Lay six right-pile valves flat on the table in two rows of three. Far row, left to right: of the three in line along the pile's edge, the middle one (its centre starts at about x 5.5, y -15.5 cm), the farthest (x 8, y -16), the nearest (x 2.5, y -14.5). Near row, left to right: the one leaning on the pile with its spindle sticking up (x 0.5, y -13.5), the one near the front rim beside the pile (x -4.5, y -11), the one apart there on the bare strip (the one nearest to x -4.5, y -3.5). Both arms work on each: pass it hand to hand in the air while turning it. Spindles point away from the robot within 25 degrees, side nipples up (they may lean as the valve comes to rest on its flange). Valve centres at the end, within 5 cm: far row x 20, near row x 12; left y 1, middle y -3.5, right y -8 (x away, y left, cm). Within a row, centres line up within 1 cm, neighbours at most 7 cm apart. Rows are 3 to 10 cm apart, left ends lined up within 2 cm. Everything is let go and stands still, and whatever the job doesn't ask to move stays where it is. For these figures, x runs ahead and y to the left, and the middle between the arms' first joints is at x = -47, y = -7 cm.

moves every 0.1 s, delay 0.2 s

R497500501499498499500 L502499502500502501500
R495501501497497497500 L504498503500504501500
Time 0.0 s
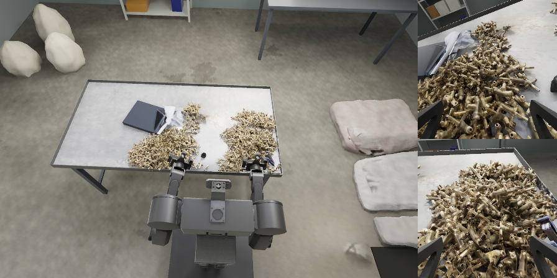C559 R569818411503537593600502496099e575816291 L458818413506536593594529483099e430813296

R489500505495492493500 L508494508500508503500
R483497509495488490500 L512490513500513505500
R484493513495487488500 L512487516501514506500
R483496512493486488500 L511489516500514507500
R482498511493486487460 L514491515499515506460
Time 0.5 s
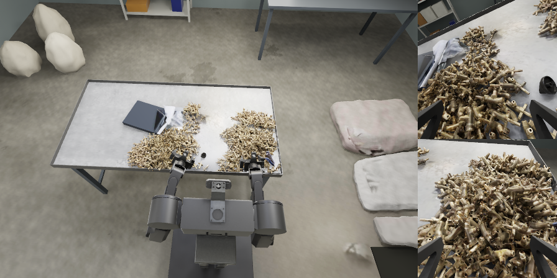C559 R562819413492549587599491514099e580815297 L465814417522537590587535465099e424811304

R483499511493487487460 L513490516500514506460
R482501511493487488460 L511490516500514507460
R482502512493486489460 L512491515499514506462
R484504512492486488469 L511490516499514506478
R484505512492487488486 L511490516499514506493
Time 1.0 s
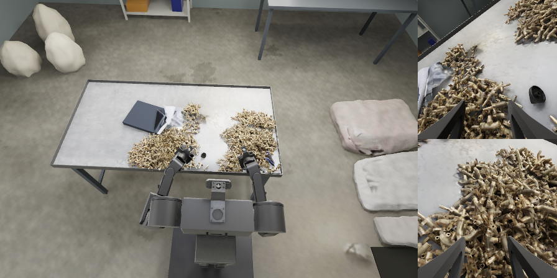C559 R552820417484562577590477537032e586812309 L473809423540541582572542445034e417806317

R483506511493487488500 L511491516500514507500
R483507510492487488500 L510491516500514507500
R485508510492487488500 L511492515499514506500
R487506512492487489500 L510491516499513506500
R489507510492487488500 L509492516499513506500
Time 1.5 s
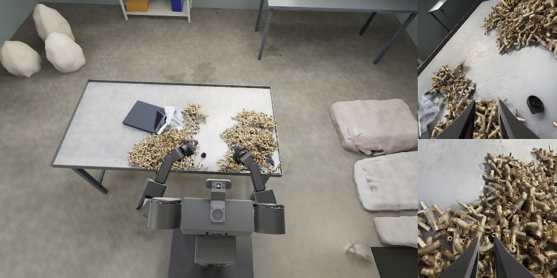C559 R542822421480576562572469562016e589807325 L481804429556546569549548427026e413798334

R490507510492487488500 L508492515499513506500
R490508508491487488500 L507493515498513506500
R492508510492488488500 L506494514498513506500
R490507509492488489500 L505495514499513506500
R489508507491487488500 L504496513499513506500
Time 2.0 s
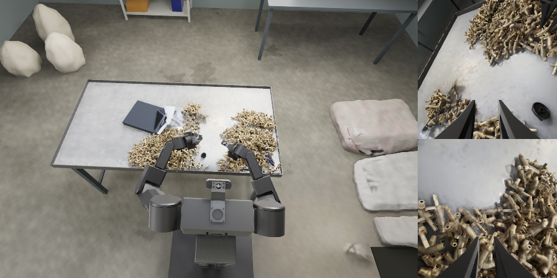C559 R536825424482588544548468582016e589799341 L489799434568553551523551417026e412787350

R485507506491487489500 L502499513498512507500
R485506506492487490500 L503500513499512507500
R488506506492487489500e491473533 L505501511499513506500
R491507505491487488500e491470533 L506502509498513506500
R496506506492487487500 L508502509498513506500
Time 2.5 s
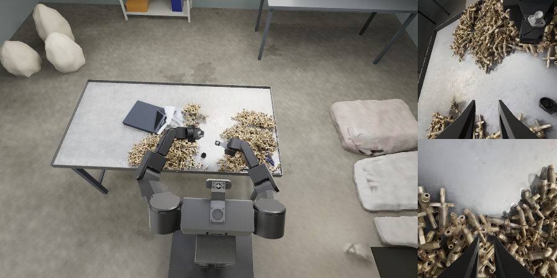C559 R530829426490596526521477595016e585790356 L492797438573561532495551414026e414773364

R495506505491488488500 L510501508498514506500
R493506502491487488500 L509501507499514506500
R494504503492488489500e481468528 L507501507499514506500
R497505504494491491500e486470524 L505503505499514507500
R505507506496493490500 L505503505499514507500
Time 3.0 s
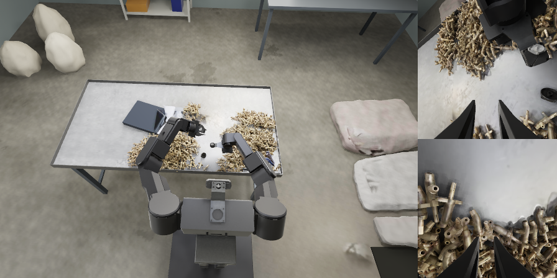C559 R527831427505599509491491599016e579777369 L495797440572569509465547419026e420755377

R502510502497497495500 L504502504499512506500
R499510500 L502503504499510506500
R500506501 L501503503500508504500
R500506501e499491505 L501502502500506504500
R500507501e499490506 L502501501500505503500
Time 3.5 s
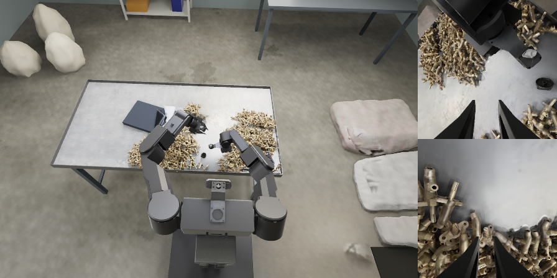C559 R528835427509599506487496599016e575771374 L497798441567574495446543427026e426743384

R505503503501499497500 L503500502500503502500
R505500504 L503500502
R504499503 L501500502
R504499504
R503499503 L502499501
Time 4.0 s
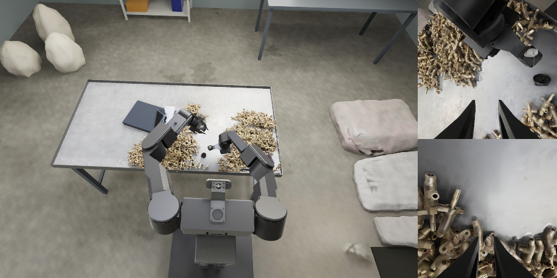C559 R527836427510599505485496599016e575770375 L497798441565576492443541429026e429740385

R503499503 L502499501
R502499502 L502499500
R502500501
hold
hold
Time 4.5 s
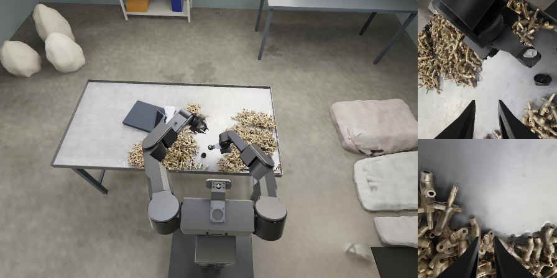C559 R528836427511599506485495599016e575769376 L497798442565576492443542429026e429740385

hold
R503502501
R504503501
R505504501
R505505502
R505504501
R504504500
R502504500
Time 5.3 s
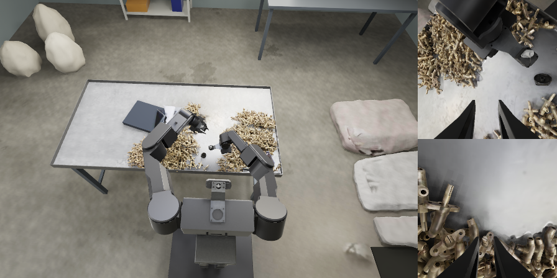C559 R529838428511599506486495599016e575769376 L497798442565576492443542429026e429740385

R503504500
R502503500
hold
hold
hold
